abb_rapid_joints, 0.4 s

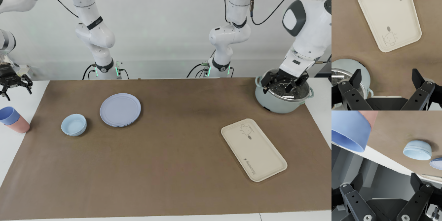R joints -27 1 -32 -130 67 102 30, 437 -695 181, 72 55 -42, -68 66 -31, 87. L joints 6 -2 -6 -97 1 93 4, 540 443 311, -3 3 -100, -3 -100 -3, 87. Camera 1024 -25 892, -57 3 -82, 3 100 1
T_ROB_R: MoveAbsJ [-27.5,0.7,-32.4,-130.4,67.1,101.5,30.0], vmax, fine, tool0;
T_ROB_R: g_MoveTo 87.4;
T_ROB_L: MoveAbsJ [5.6,-2.2,-6.5,-97.0,1.3,93.4,4.1], vmax, fine, tool0;
T_ROB_L: g_MoveTo 87.2;

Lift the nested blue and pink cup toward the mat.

T_ROB_R: MoveAbsJ [-30.0,4.2,-34.5,-134.6,80.2,104.8,36.6], vmax, fine, tool0;
